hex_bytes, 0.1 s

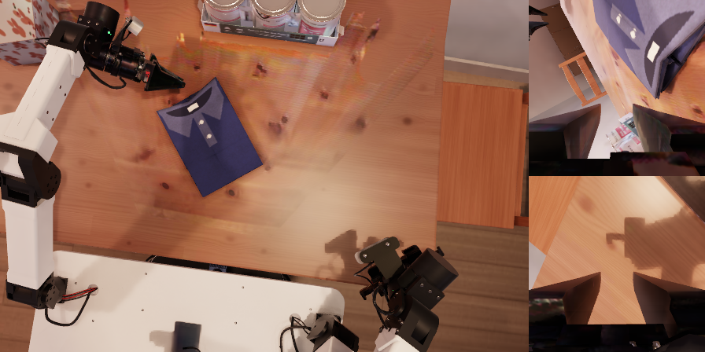R 278 875 -115, 21 94 26, -81 32 -50, 32. L -171 874 249, 89 40 -22, -26 84 47, 32. Camera 976, 1 100 6, 100 -1 0

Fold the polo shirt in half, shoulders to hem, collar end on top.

8008008008008008009DE85E7EB7A57828048069D4
